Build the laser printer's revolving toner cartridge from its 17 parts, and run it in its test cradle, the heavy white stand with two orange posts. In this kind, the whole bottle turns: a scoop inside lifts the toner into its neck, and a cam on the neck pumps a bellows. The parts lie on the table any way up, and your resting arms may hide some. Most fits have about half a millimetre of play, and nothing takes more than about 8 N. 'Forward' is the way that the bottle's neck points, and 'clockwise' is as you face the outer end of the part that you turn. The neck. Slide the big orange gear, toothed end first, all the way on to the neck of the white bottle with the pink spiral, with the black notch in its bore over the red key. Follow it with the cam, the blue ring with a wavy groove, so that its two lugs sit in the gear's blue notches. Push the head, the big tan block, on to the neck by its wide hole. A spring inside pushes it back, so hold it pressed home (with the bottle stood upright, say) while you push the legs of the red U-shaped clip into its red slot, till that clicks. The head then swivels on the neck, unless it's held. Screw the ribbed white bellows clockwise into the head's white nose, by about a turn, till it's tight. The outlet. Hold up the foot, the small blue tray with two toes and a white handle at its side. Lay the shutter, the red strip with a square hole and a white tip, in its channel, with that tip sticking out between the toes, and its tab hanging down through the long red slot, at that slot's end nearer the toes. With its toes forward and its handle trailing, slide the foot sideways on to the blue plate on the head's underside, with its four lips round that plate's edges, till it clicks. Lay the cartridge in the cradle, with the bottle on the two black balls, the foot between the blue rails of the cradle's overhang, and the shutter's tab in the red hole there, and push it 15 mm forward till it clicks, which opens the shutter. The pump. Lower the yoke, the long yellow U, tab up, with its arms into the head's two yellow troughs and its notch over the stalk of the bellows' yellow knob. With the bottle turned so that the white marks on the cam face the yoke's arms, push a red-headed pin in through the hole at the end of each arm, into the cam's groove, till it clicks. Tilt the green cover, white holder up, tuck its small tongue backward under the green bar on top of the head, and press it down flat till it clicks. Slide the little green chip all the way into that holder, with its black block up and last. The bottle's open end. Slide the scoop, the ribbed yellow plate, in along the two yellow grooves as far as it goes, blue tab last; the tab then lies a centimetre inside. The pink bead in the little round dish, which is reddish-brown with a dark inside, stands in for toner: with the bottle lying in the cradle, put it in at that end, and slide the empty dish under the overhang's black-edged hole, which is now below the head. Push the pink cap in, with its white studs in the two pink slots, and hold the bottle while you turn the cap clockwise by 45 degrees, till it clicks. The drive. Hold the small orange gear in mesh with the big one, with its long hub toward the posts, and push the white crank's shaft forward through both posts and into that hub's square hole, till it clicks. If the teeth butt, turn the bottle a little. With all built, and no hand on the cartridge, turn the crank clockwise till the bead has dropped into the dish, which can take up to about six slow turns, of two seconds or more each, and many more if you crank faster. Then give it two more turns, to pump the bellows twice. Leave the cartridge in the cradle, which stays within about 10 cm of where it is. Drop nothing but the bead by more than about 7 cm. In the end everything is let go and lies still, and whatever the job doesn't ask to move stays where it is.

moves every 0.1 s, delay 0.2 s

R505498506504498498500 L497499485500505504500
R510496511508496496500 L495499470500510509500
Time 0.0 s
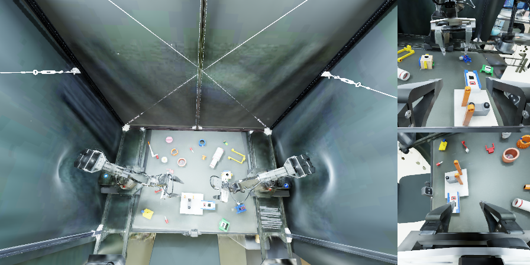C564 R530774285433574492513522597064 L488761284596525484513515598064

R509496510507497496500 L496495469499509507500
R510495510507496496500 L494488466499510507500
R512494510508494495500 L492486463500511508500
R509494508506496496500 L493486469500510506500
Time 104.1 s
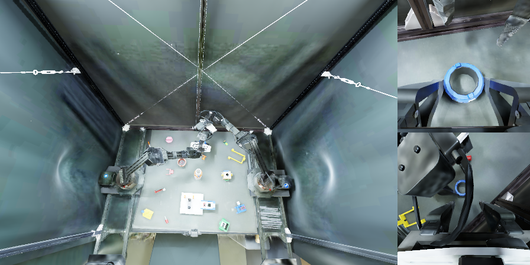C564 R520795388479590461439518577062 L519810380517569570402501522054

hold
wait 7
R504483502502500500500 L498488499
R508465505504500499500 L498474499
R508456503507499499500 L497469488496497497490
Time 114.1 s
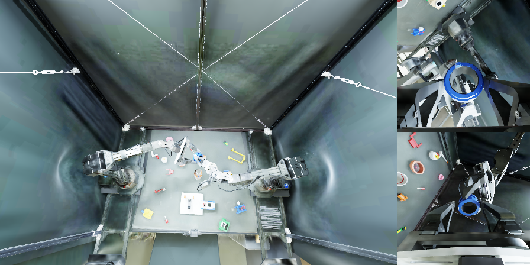C564 R505726320425532559465407505062 L511727321591536479462550422054

R498496505 L500500497
R500496505
R500495505
R500495505
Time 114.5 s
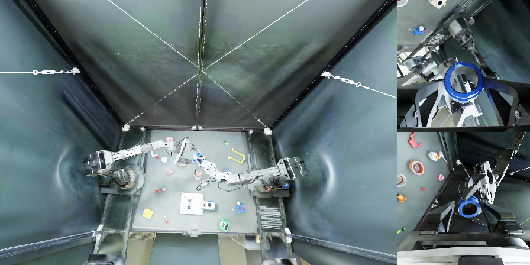C564 R504726320425532558464407505062 L511727321591536478461550422054

R500495505
R500495505
R500495505
R500496504
R500497503
R500498501
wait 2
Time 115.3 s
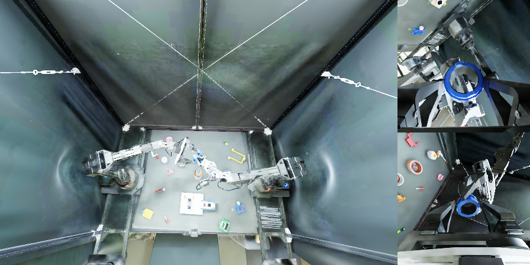C564 R503725321425531559465406505062 L511727321591536478461550422054

hold
R500499500500499500479
R500499500500499500479
R500499501500500500488
R501499500500500500489
R501500500500500500489
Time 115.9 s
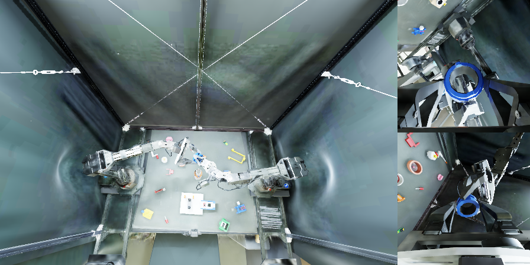C564 R503725321425531559465406505053 L511727320591536478461550422054

R501500500500500500489
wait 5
L500499500500500500514
L500499500500500500511
L500500500501500500508
hold
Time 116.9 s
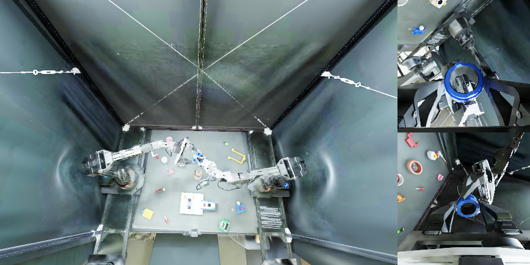C564 R503725321425531559465406505053 L511727320591536478461550422059

hold
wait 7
R504499498 L487495503
R508497495 L475490506
R507502500497503499490 L470485504501502500500
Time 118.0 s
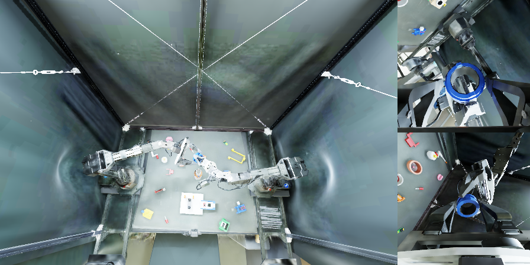C564 R504725321425531559465406505053 L510727320591536478461551423063

R503508504494506498490 L473485501502504500500
R500513507492508498490 L482483488506509501500
R498512508491509498490 L490479478509513501500
R497507506493507499490 L496482481507511500500
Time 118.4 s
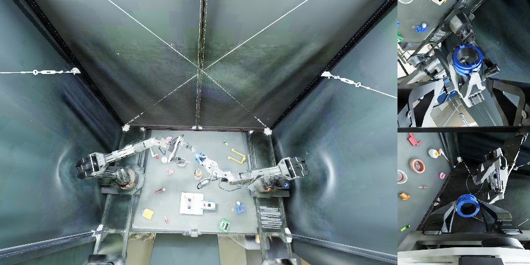C564 R506726322429534561465407511053 L502720319590536475458554427063

R498507507492508499490 L495483477509513500500
R498509507491508499490 L493482474511515500500
R498511508490510498490 L490481471514516500500
R498512509490510498490 L488484470515517500500
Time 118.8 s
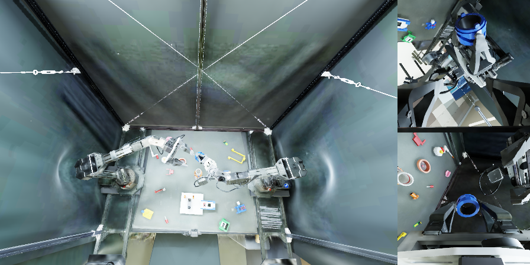C564 R506730325435542564464410523053 L499713312585539466448561440063

R499512507489510498490 L485488472517517501500
R499513506489510498490 L483490475517516501500
R499513505489510498490 L482493478517516501500
R499513504489510497490 L481496479518516501500
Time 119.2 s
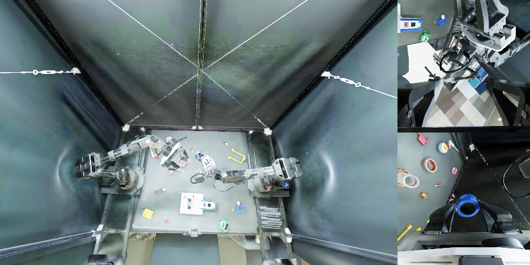C564 R507735328445552565464415538053 L494708301577547457437569464063

R499513503489509498490 L481499482518515501500
R500514502489509497490 L480500483518515500500
R499513501489509497490 L479502486518515501500
R499513500489509497490 L478503487518515501500
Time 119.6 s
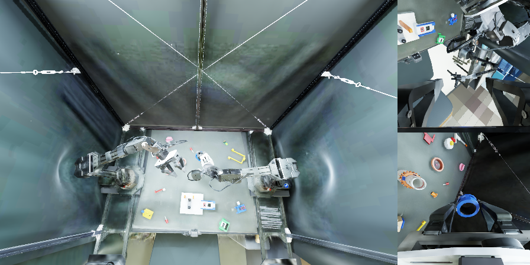C564 R508740330455562564466422552053 L487706294568558454432573492063

R499513499489509498490 L478506490518515501500
R499512498489509497490 L477507491518515501500
R499513497488508497490 L478508494517515501500
R499512496488508497490 L477509495518515501500
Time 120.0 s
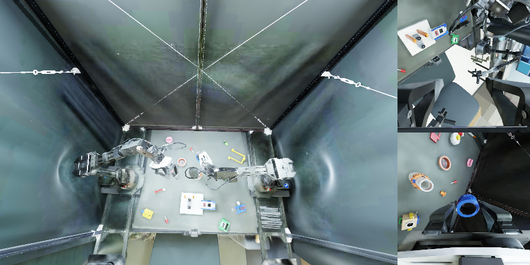C564 R508746330465572559469431566053 L479707289559568456433571520063

R499512495488508497490 L477510497517515501500
R498511494488508497490 L478512498517515501500
R498511493488507497490 L478513500517515501500
R498511493488507497490 L478515501518515502500
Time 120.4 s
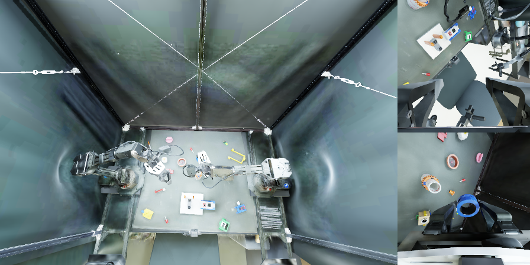C564 R509751329474582551473443577053 L470709287551577462438564547063

R498511492488507497490 L478519503518516503500
R498510491488507497490 L478522504517516503500
R497509490487507497490 L478525506517515504500
R497508490487507497490 L479527507517515505500
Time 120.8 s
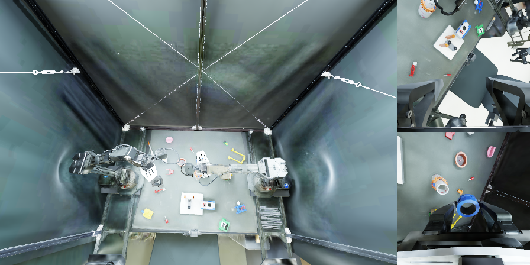C564 R510756327483590541477456587053 L462712287544584470450551570063

R497507489487507497490 L479529508517516505500
R496507488487506497490 L479530509517516505500
R496506487487505497490 L480533511516516505500
R496505487487505497490 L481534512516516504500
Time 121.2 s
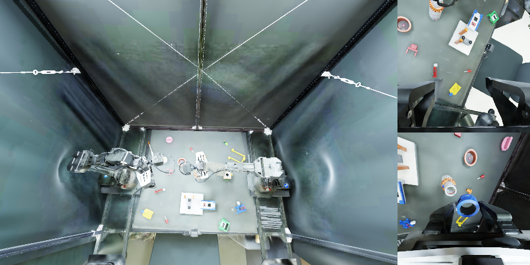C564 R510760323491596528482471594053 L453718288538590479465535587063

R496504487487505497490 L482537513516515505500
R495502488488504498490 L485536512515513504500
R495501490490503499490 L489531510512510504500
R496500492492502499490 L492527509509508504500
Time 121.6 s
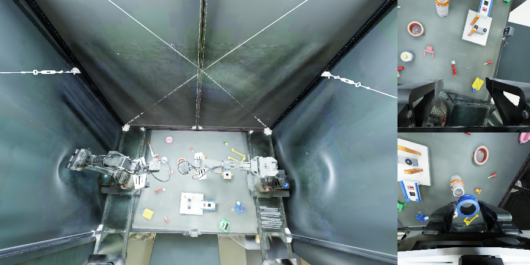C564 R510764319497599514487486598053 L446728292533594490483517597063

R496499493494502500490 L494524508507506504500
R496499495495502500490 L496522507507505503500
R496498496496501501490 L497519506506504503500
R496498497496501501490 L498517504505504503500
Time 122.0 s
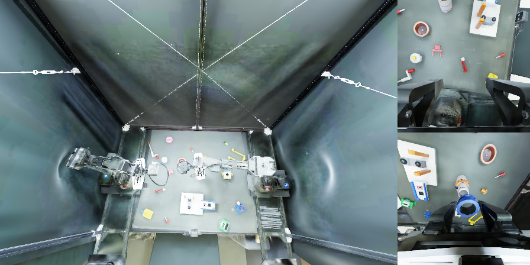C564 R510765316500600506489494599053 L443734294531595496492507599063

R496498497496501501490 L498516504505503503500
R496498497497501501490 L499516504504503503500
R496497497497500501490 L499515505504503503500
R496497497497500501490 L499515505504503503500
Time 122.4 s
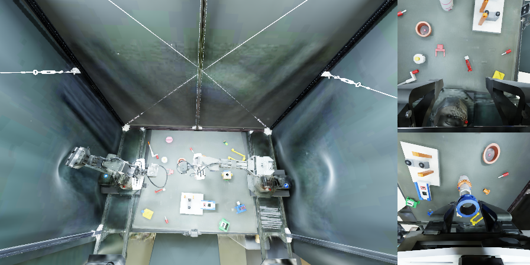C564 R509765315501600502490498600053 L441738295530595498497503600063

R497497498 L500512504504501503500
R497497499 L501510503503501503500
R497497499 L501508502502500503500
R497497499 L501508502502500503500
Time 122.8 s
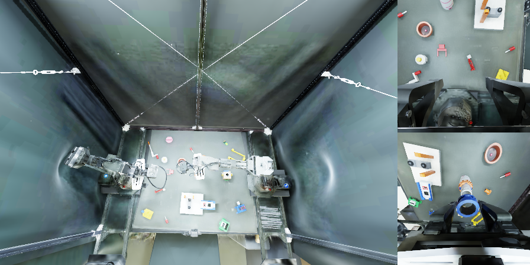C564 R509765315502600500491500600053 L441740296530595500500500600063

R497497499 L501508502502500503500
R497497499 L502508502502500503500
R497497499 L502508501501500503500
R497498500 L502508501501500503500
R498498500 L501508501502500504500
L501508502502499503500
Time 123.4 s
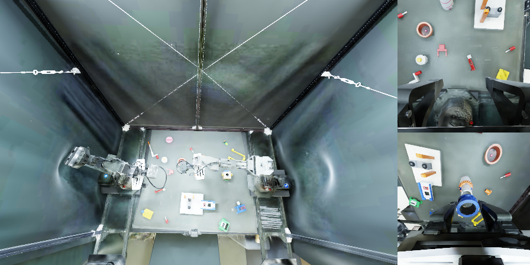C564 R509765315501600500491500600053 L441740296531595500500500600063

L501508502501499503500
L502508502502500503500
L502508501501499503500
L502508501502499503500
L502508502502499503500
L501508502501499504500
L501508502501499503500
L502508501501499503500
L502508502502499504500
L502508502502499504500
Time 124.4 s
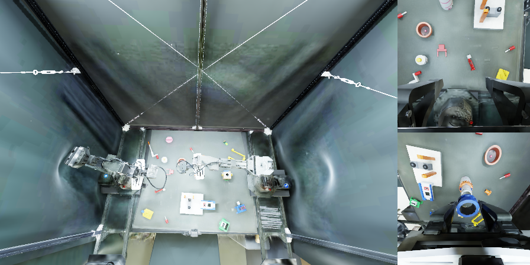C564 R508764315500600499491501600053 L440740296531595500501500600063

L502507502501499503500
L502507502501499503500
L502507502501499503500
L502507502502499503500
L502508502502499503500
R499504500501501500490 L502507502501499503500
R498507500502501501490 L502507502502499503500
R498508499 L502508502501499503500
R500510498502502500490 L502507502501499503500
R500512497503502500490 L502508502501499503500
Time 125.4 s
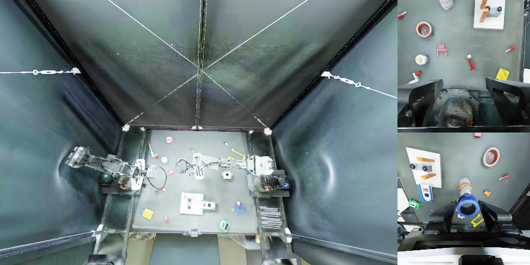C564 R507765315498600500491499600053 L440740296530595500501500600063

R501512497503501500490 L502508502502499503500
R501510495 L502508502502499503500
R503507495 L502508502502499503500
R503505495 L502508502501499503500
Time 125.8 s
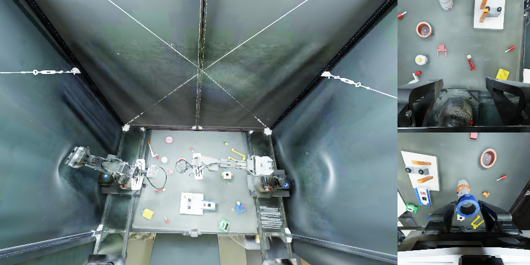C564 R506767316497600503494496600053 L440740296530595500501500600063

R503504495 L502508502501499503500
R503504495 L501508502501499503500
R503504495 L501508502502499504500
R503504495 L501508502502499504500
R503504495 L502508502502499503500
R503504495 L502507502501499503500
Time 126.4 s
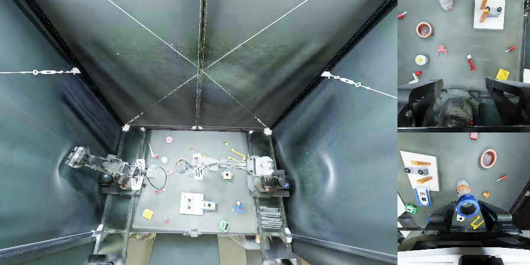C564 R506767316496600504494496600053 L440740296530595500501500600063

R502503495 L502507502501499503500
R501502497 L502508502501499503500
R501501499 L502508502502499503500
L502508502502499503500
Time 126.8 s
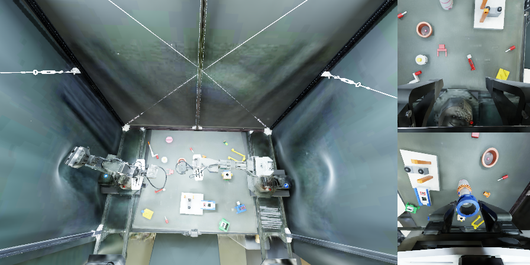C564 R507768315497600504493496600053 L440740296530595500501500600063

L502508502501499504500
L502508502501499503500
L502507502501499503500
L502508502502499503500
L502508502502499503500
L502508502502499503500
L502508502502499503500
L502508502501499503500
L501508502501499503500
L501508502501499504500
L502508502502499504500
L502508502502499504500
R500503500 L501507502502499503500
R500506500 L502507502501499503500
R500506500 L502507502501499503500
R500507499 L502508502501499503500
